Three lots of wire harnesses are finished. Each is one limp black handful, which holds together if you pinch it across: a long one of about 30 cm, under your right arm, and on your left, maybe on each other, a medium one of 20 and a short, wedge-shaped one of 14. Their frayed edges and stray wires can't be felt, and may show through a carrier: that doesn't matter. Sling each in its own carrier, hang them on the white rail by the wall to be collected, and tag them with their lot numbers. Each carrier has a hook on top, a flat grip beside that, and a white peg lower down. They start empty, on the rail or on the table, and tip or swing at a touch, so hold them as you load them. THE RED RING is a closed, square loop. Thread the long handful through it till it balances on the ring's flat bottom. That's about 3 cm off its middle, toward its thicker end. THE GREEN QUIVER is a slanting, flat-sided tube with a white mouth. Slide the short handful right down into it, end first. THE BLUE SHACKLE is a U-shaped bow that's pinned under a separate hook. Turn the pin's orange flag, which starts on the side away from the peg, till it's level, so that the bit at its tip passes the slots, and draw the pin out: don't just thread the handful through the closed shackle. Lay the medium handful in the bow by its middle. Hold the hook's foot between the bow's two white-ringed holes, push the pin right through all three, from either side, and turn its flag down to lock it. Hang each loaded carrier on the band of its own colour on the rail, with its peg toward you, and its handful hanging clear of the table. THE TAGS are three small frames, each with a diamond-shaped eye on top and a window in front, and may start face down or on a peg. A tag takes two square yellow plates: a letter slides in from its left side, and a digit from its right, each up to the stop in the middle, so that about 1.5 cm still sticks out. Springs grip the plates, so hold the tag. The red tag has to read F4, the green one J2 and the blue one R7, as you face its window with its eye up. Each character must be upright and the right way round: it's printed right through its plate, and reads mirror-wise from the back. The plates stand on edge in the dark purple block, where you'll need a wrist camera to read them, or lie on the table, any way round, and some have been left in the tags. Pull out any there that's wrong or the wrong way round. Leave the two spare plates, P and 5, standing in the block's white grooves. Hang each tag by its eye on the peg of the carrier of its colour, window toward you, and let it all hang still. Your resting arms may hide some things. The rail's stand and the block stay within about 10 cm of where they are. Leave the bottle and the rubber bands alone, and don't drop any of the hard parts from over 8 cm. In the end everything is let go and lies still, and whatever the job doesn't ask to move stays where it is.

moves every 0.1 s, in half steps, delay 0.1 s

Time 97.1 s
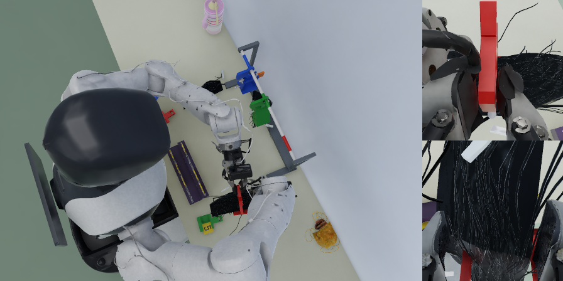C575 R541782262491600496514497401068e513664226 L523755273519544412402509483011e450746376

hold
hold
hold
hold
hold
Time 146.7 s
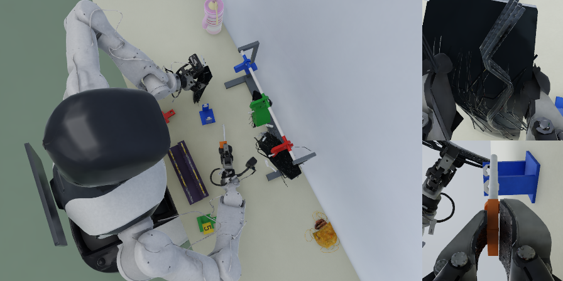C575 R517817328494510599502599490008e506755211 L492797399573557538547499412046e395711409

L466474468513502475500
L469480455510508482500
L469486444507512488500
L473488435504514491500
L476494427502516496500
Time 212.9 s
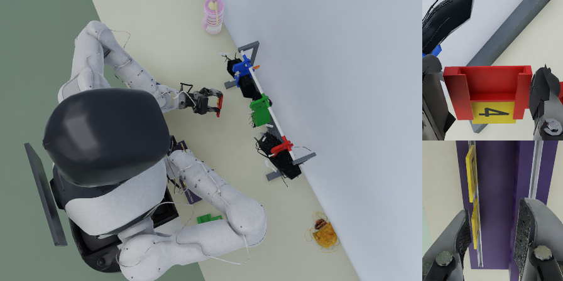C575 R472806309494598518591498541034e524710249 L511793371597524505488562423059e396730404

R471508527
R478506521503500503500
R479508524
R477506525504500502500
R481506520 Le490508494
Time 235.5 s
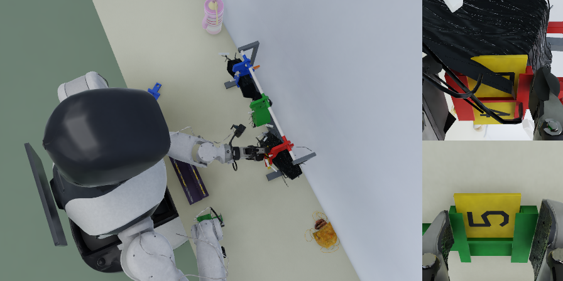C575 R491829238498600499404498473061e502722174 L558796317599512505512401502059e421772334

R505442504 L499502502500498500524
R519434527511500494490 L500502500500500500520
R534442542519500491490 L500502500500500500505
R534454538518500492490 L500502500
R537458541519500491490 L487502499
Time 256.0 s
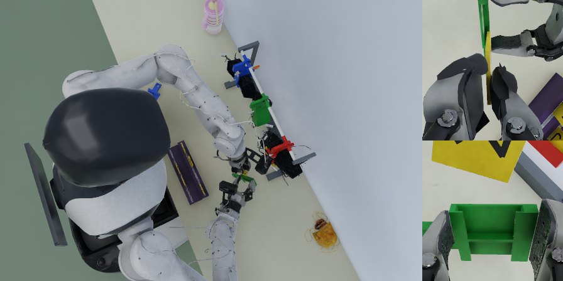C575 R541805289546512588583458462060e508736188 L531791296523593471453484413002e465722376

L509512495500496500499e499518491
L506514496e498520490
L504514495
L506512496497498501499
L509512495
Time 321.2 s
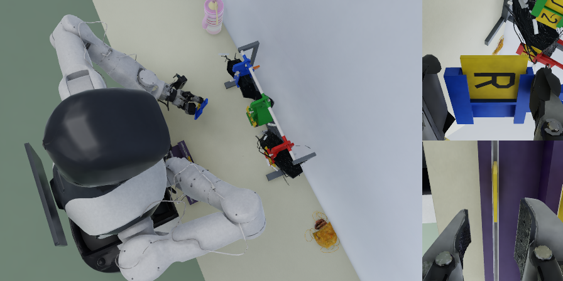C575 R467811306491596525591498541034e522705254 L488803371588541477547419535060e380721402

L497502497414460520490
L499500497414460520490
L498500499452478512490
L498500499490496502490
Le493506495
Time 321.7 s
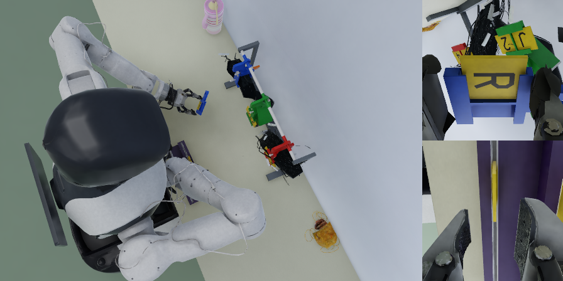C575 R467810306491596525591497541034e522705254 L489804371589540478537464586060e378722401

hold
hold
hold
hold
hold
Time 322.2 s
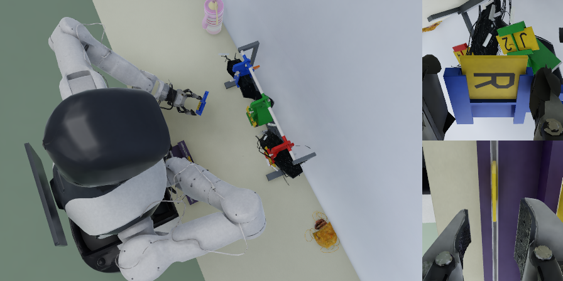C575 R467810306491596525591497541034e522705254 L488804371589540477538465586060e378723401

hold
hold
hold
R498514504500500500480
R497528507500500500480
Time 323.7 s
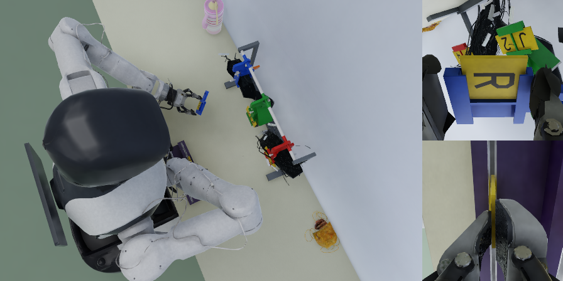C575 R467818307491596526591497541002e521710257 L488804371589540478537465586060e378723401

hold
hold
R498490499
R498478499
R499470502
R501470503
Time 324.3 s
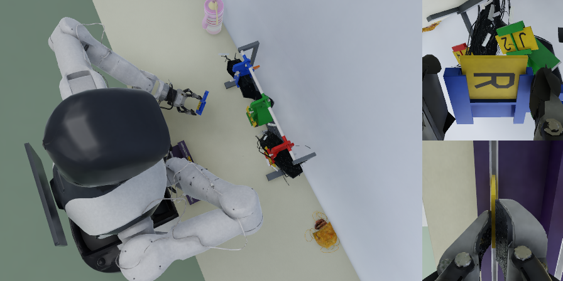C575 R467816307492596525591497541002e521709257 L488804371589540478537465586060e378723401

R501482503
R501492503
hold
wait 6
R510478517507504505499 L501498503502490494490
R520454534513510510499 L502498505506482492490
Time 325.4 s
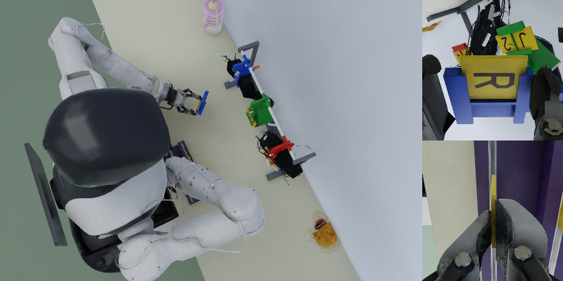C575 R467812308491596526591498541002e522706255 L488804372590539479536464586060e377723401

R524460532512510507499 L498500499504486495490
R523468538518512510499 L498500499504486495490
R522466550524516514499 L502498505506482492490
R520478536515512511499 L501500498502488494490
R520478536515512511499 L498500499504486495490
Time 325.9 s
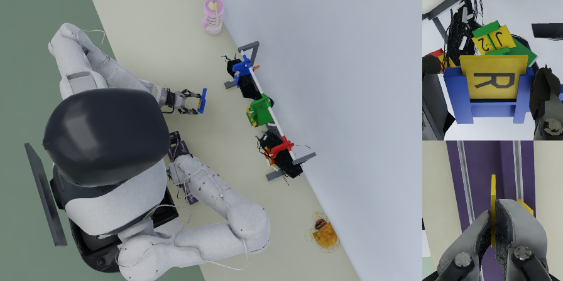C575 R473803317485590542595501531002e525704244 L489803373594533494521457588060e376727398

R524470551522516516499 L500498504508480492490
R521478539517512511499 L499500497502486494490
R523478538515512511499
R528470548521514513499
R530476543517514511499
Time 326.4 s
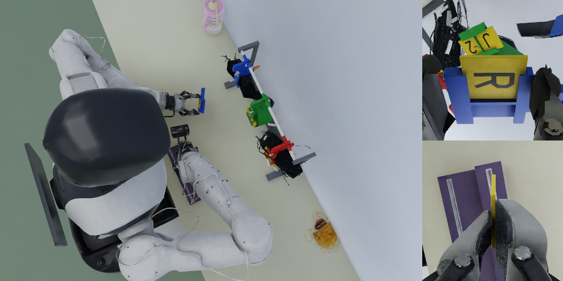C575 R478796327481580557597508521002e527707237 L489802373595530505510454588060e375731396

R528478538517512511499
R535470547519514512499
R537472546517514511499
R536470548517512511499
R541470547518514514499
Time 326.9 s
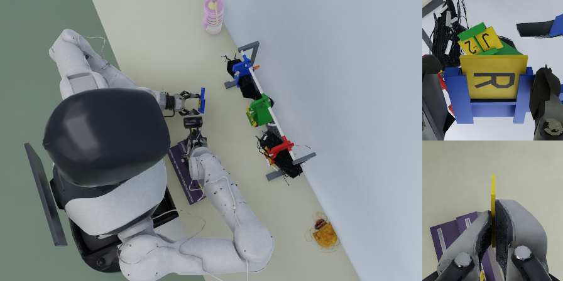C575 R486789337480567571598516512002e527711231 L489802373595530505510454588060e375731396

R546468552519514512499
R527484529510508506499
R525484528510508506499
R528478536513510510499
R537478537511512509499
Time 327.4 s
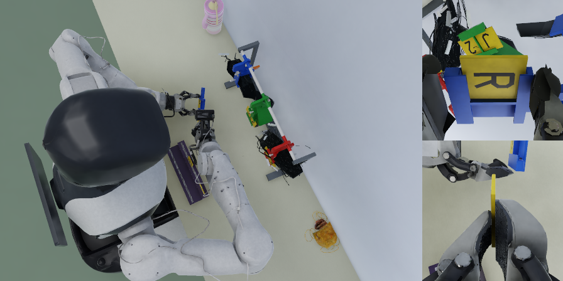C575 R494783347482555581597523506002e527714230 L489802373595530505510454588060e375731396

R527482529510508506499
R519486523508506506499
R511498520505504504499
R505506519
R501510518504502502499
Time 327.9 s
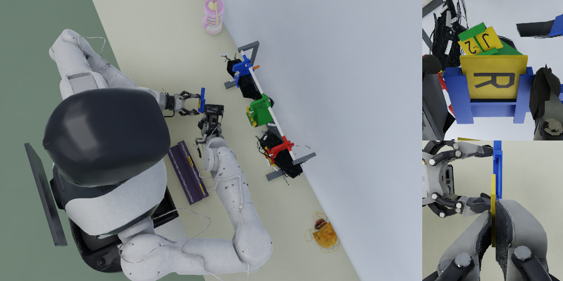C575 R500779353484549586596528502002e527717231 L489802373595530505510454588060e375731396

R500508515
R501508513501502503499
R500506515
R500506515504502502499
R500506511
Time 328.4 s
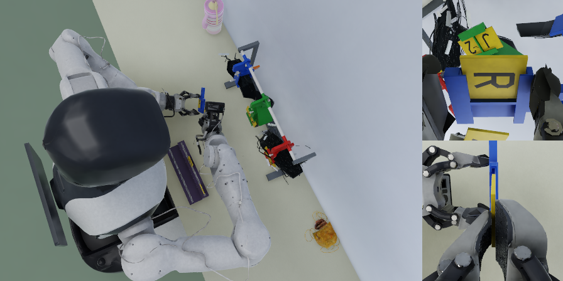C575 R500781357485546587596529501002e526719233 L489802373595530505510454588060e375731396

R498506504
hold
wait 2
R499504508499496502499
R499504513501494503499
R500504511
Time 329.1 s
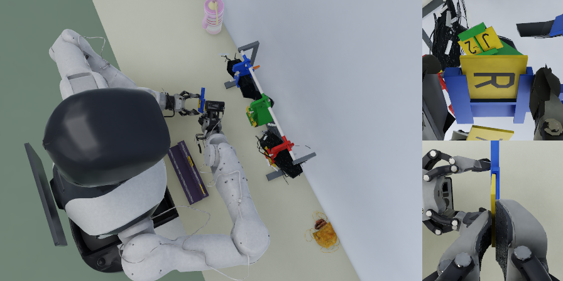C575 R500782358483545587595530503002e526721235 L489802373595530505510454588060e375731396

R498506506
R497506503
R499506502
R499506502
R499508502
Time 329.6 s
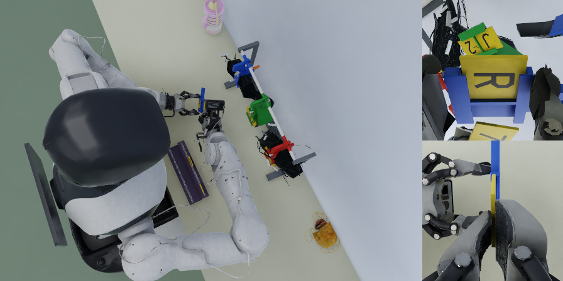C575 R500783360482545588595530504002e525721236 L489802373595530505510454588060e375731396

R497508501
R497508501
R497510503
R496514505
R496514500496498500499
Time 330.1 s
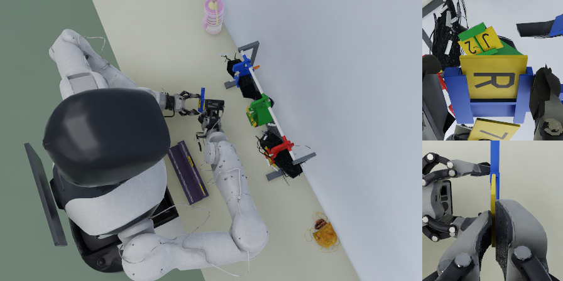C575 R499784361482545588595530504002e525722237 L489802373595530505510454588060e375731396

R497512497491498501499
R498506499487496499499
R500502504486494498499
R500500506486494498499
R500500506484496498499
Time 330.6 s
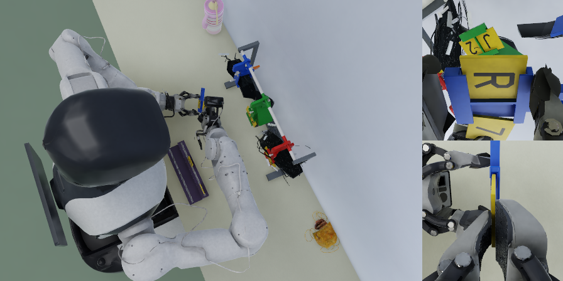C575 R499786361479553582595531504002e525720241 L488803373595530505510454588060e375731396

R499502508484496498499
R498504510486494498499
R498504510485494500499
R498504510483494499499
R500502506490496498499
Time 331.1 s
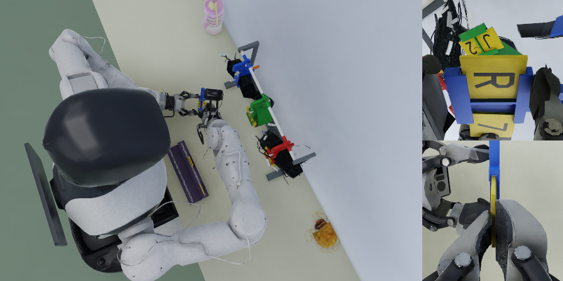C575 R498787363476564573595531504002e524716247 L488803373595530505510454588060e375731396

hold
hold
hold
R496508505
R494514508497498501499
R494514508
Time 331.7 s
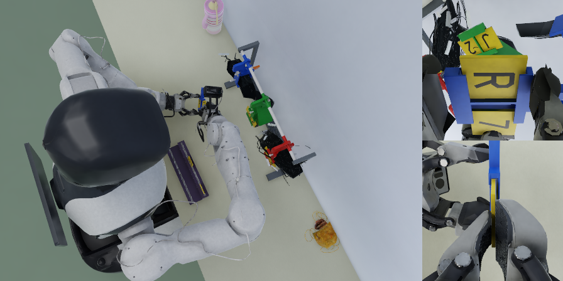C575 R498787365476567570595530504002e523715250 L489802373595530505510454588060e375731396

R495512507
R495514507
R496510505
R496510505
R495512507
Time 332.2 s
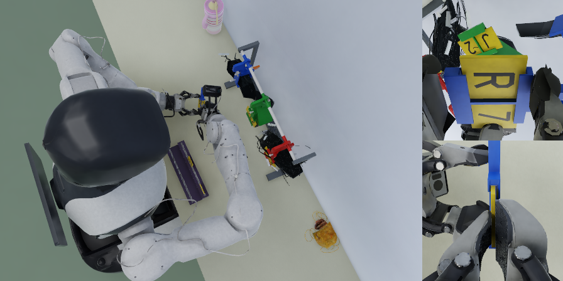C575 R497790366475567570595531505002e522717252 L489803374595530505510454588060e375731396

R494512504
R495508502 L502496496
R496506500 L502496494
R496506500 L502494494
R496506498 L502494494
R496504498 L502494494
R498504499 L504494495
R498504499 L504494495
R498504499 L502494494
R498504499 L502494494
R498504499 L504494495
R498504499 L504494495
R498504499 L502494494
R498504499 L502494494
R499502497498500499515 L504494495
R499500497498500499515 L504496495
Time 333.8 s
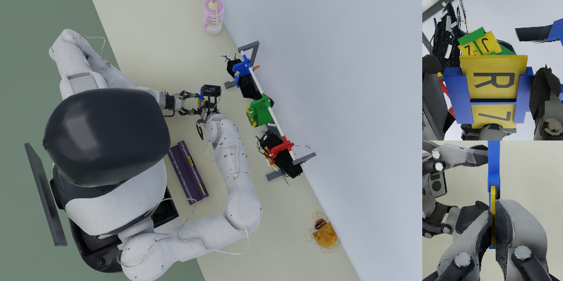C575 R497791367475567570595531504003e522717253 L488803374595531506510454588060e375731396

R502498496500500500511 L502496496
R502498496
R510482487
R516466476
R521464455 L505504515514500504490
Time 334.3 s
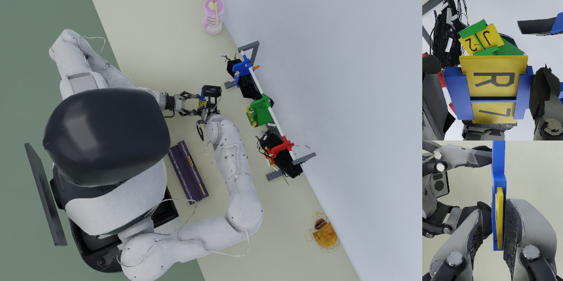C575 R498789365475567570595531505016e523716251 L489802373596529504510454588060e375732396

R523470440 L509506525528498505490
R516484457 L506502522521498502490
R513494453 L505502515516498502490
R511496437 L505504519523498503490
R519496428 L509502521523496503490
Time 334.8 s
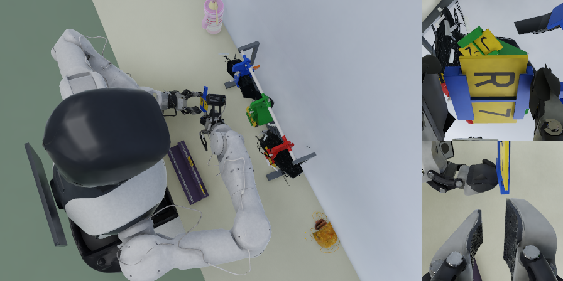C575 R501783353475567570595531505016e526711238 L491801375595529509511439578060e376732396

R517494429 L509504521523496503490
R517494429 L507502520523498503490
R516494431 L506504522523498503490
R516494431 L508502523524498504490
R515494428 L508504523524496504490
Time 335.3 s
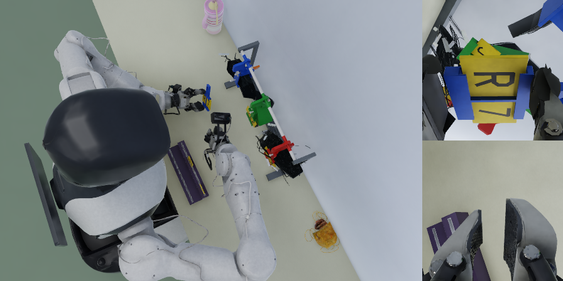C575 R505782335475567570595531505016e527708221 L494799379595527515512423563060e378734396

R517494429 L507504520523496503490e498516490
R517494429 L505504519523498503490e498514490
R517494429 L505504524523498503490
R516494431 L505506524522496505490
R516494431 L507504520523496503490
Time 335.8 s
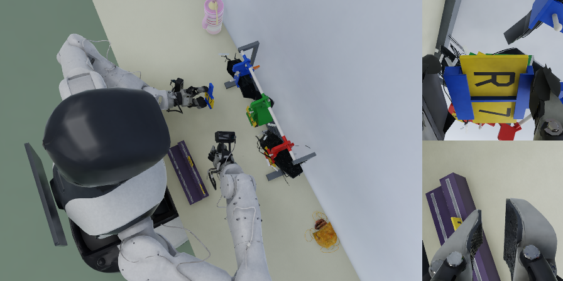C575 R509781317475567570595531505016e523705203 L497798382595524521512412545060e379737395

R517494429 L508502518523498503490
R516494431 L507504520523498503490
R511496459 L502504516512498503490
R505498489 L503506519518496503490
L509502525531496504490
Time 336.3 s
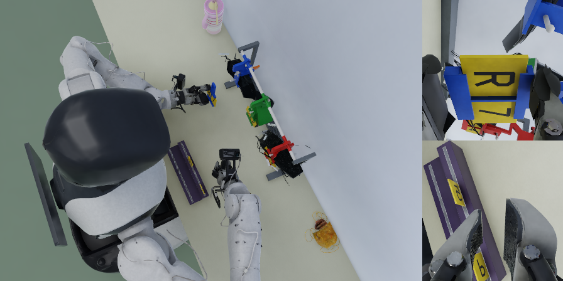C575 R512779303475567570595531504016e516705189 L499797385595521525513405528060e381739394

L516502528531498504490
L518502529527498503490
L510504522517496501490
L511510515506496502490
L514512514
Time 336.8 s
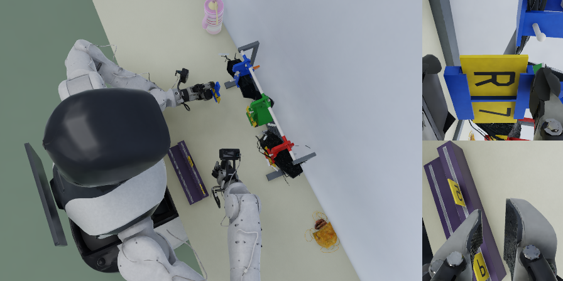C575 R512779303475567570595531504016e516705189 L504797389594516530514401507060e383743393

L514508514
L512506514
L510506513
L510506513
L510508513e502512490
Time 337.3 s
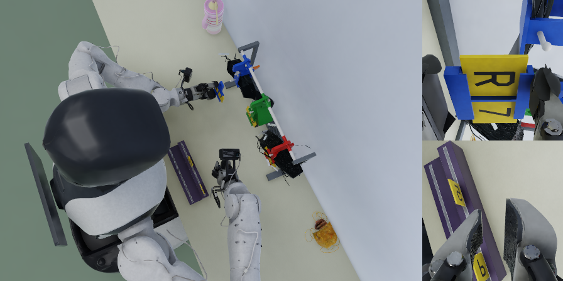C575 R512779303475567570595531504016e516705189 L507798390594516530515401507060e385745392

L507508514502498501490e501512492
L500508511
L496508509
L495506507
L495506507
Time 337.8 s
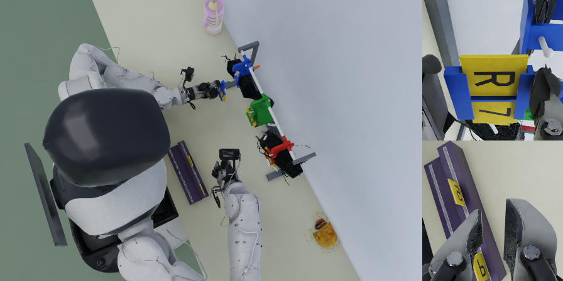C575 R512779303475567570595531504016e516705189 L509798391594516530515401507060e386746391

L495506507
L497506507
L498504506
L497502503
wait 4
L509508510500502500490
L518518518498504499490
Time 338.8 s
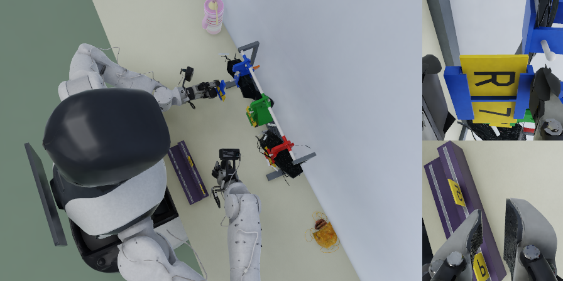C575 R512779303475567570595531504016e516705189 L509799392594517530515401507060e386746391

L522516520
L521510517501502498490
L521504511
L520500510
L519498506
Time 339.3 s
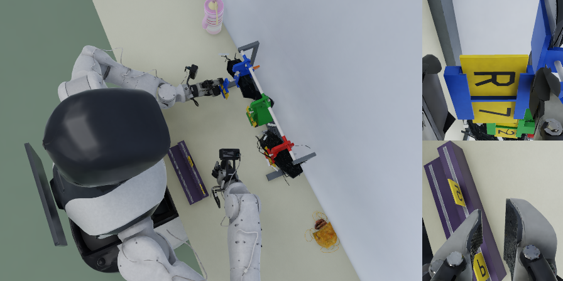C575 R512779303475567570595531504016e516705189 L513802396594516529515401507060e389748390

L517498505
L516498504
L515498506
L515500506
L515498506
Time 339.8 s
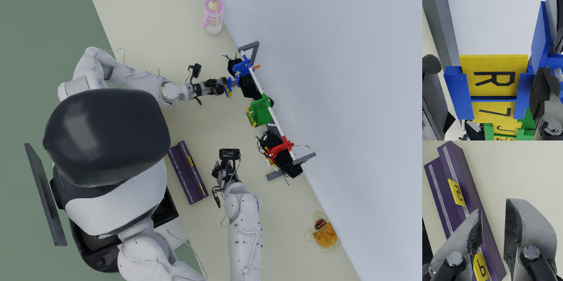C575 R512779303475567570595531504016e516705189 L517802398595516528515401507060e392750390

L516498504
L517500507
L515502506
L515504506
L510502502
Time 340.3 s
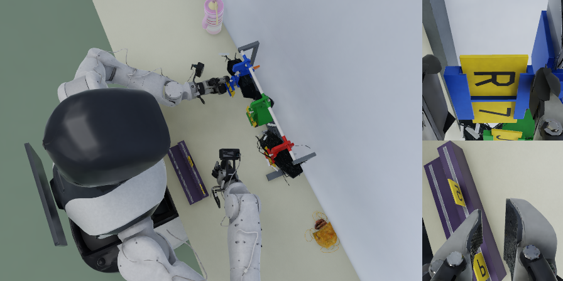C575 R512779303475567570595531504016e516705189 L520802399595516528515401507060e394751390

L504500500
hold
hold
L503500499500500500524
L503502499500500500524
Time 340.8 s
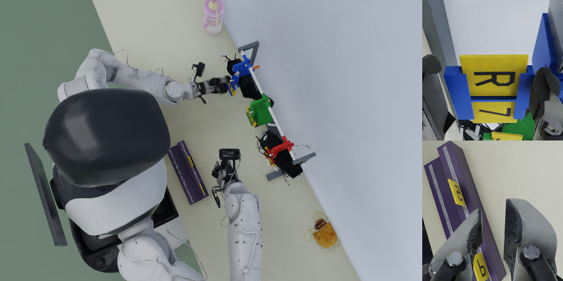C575 R512779303475567570595531504016e516705189 L521803399595516529514401507061e395751389

L500502500500500500520
L500504500500500500505
L483502493
L468500489
L459500485
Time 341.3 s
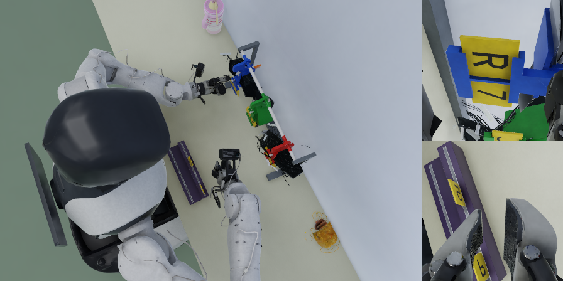C575 R512779303475567570595531504016e516705189 L519803399594516529514401507082e394751389

L459500485
L457500484
L455500483
L452500484
L456498486
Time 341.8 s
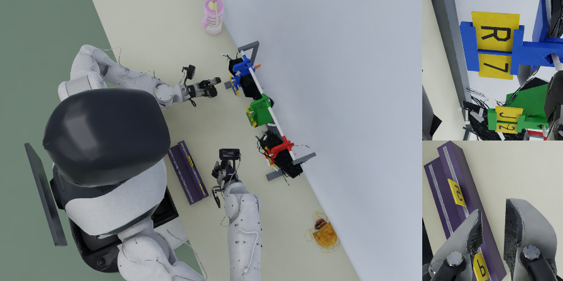C575 R512779303475567570595531504016e516705189 L509802396594516529514401507082e387747391

L463500489
L470500490
L474500494
L479498493
L483498495e483494495
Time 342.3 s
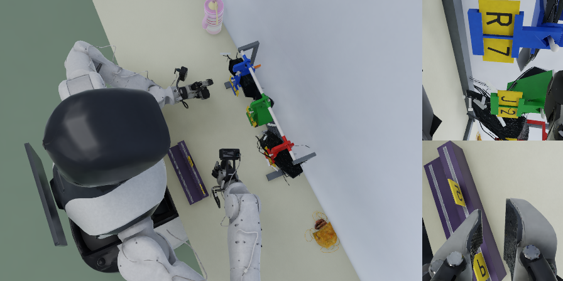C575 R512779303475567570595531504016e516705189 L501802394594516529515401507082e382743392

L484498496e484496496
L484500496
L484498496
L488498497
L494498500
